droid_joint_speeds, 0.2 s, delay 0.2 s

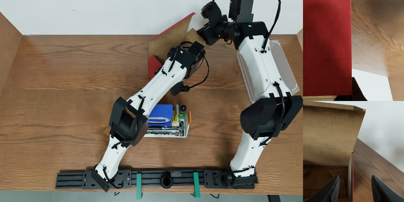R joints 5 123 122 -43 -21 -28, 567 -146 258, 65 41 -63, 62 -78 13, 37. L joints -41 131 127 -79 -33 104, 418 22 168, 44 36 -82, -63 78 1, 2. Camera 32 53 820, 37 2 -93, 0 -100 -2

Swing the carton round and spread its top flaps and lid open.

[0.02, -0.01, -0.19, 0.23, 0.01, 0.02, 0.68, -0.01, 0.02, 0.03, -0.01, -0.02, -0.03, 1.00]
